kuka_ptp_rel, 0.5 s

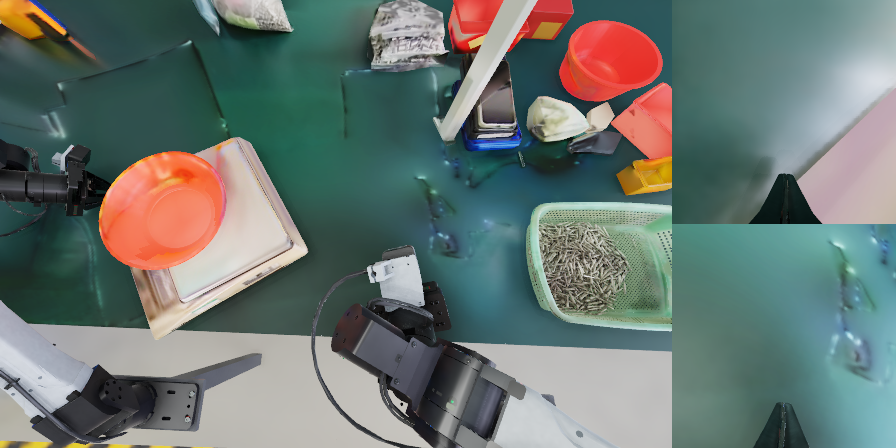R joints 62 73 42 -39 42 35, 217 -140 120, 71 -8 -70, 20 -93 31, 0. L joints 36 140 107 -73 45 17, 397 447 23, 24 -70 -67, 33 -59 74, 0. Camera 141 -40 617, 32 3 -95, 4 -100 -2

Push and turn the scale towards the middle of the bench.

R: PTP_REL {A1 10.62, A2 28.25, A3 11.18, A4 19.64, A5 9.34, A6 16.71}
